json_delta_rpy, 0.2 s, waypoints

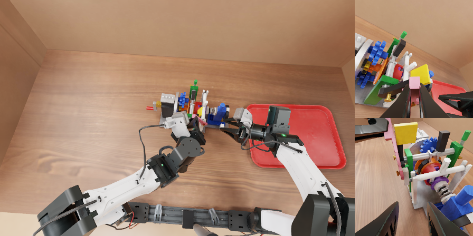R 325 -111 166, 32 85 -41, 94 -35 0, 36. L 316 6 218, 93 -25 -27, -5 -81 59, 11. Camera 36 57 868, 40 1 -92, 7 -100 2

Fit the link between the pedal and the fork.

{"right": {"position": {"x": 0.0, "y": 0.0, "z": 0.1}, "rotation": {"roll": 0.1, "pitch": -0.1, "yaw": 0.1}, "grip": 0.38}, "left": {"position": {"x": -2.8, "y": 14.0, "z": -11.8}, "rotation": {"roll": -6.9, "pitch": 1.7, "yaw": 1.0}, "grip": 0.00}}
